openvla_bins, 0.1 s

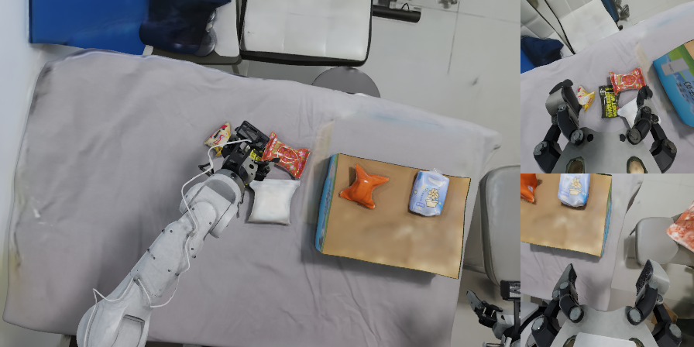R 511 260 1076, 0 -54 84, 100 2 1, 108. L -7 -66 1176, 40 -57 71, 82 57 0, 101. Camera 1334, 0 -4 -100

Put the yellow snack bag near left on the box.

128 128 128 128 128 128 231 119 126 135 128 128 128 216
